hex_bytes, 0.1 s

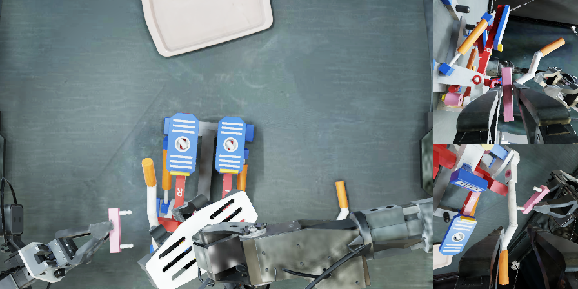R -56 657 -86, -46 89 0, -76 -39 -52, 27. L -153 733 -101, 83 6 56, -4 -99 17, 11. Camera 871, 2 100 3, 100 -2 0

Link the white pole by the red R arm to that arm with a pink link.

8008008008008008008897E87E47EB7F17C6839FFF
